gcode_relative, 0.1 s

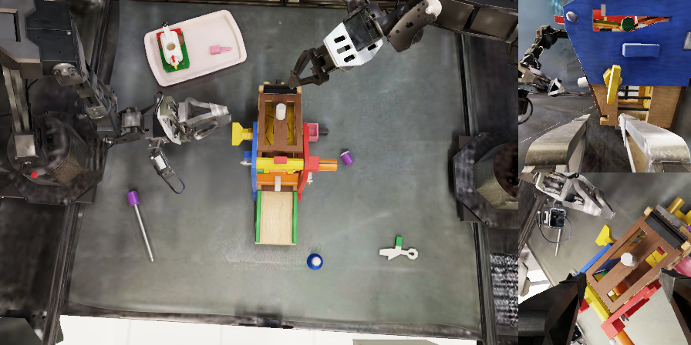R 100 -30 257, -8 64 -76, 60 -59 -55, 62. L 75 114 122, 12 -99 3, -1 -4 -100, 32. Camera -225 26 863, 25 2 -97, 5 -100 0

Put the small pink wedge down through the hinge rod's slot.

T1 G91 G1 X0.0 Y0.0 Z0.0 A0.0 B0.0 C0.0 S62.8
T2 G91 G1 X10.3 Y-1.3 Z3.8 A-0.5 B3.4 C1.8 S41.9
